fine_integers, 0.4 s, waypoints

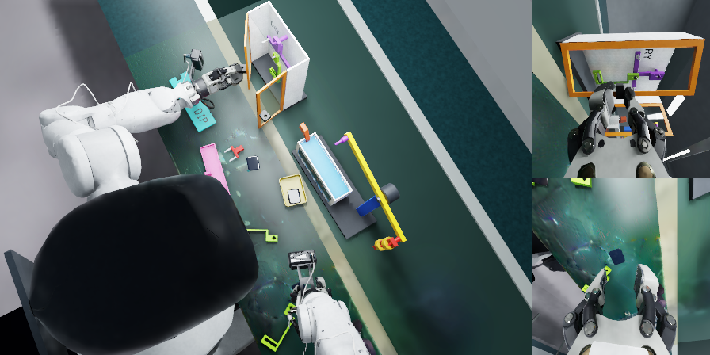R 270 -162 107, 9 24 -97, 95 -32 0, 50. L 379 506 111, 100 4 -1, 1 -1 100, 15. Camera 187 -75 1213, 10 21 -97, 90 -45 0
26957,-16168,10670,-24202,-17339,-3179,4965,37862,50644,11102,11975,12442,12431,1456

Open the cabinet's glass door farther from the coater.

26939,-16166,10665,-24202,-17339,-3171,4910,36556,52130,11120,11924,12435,12461,912
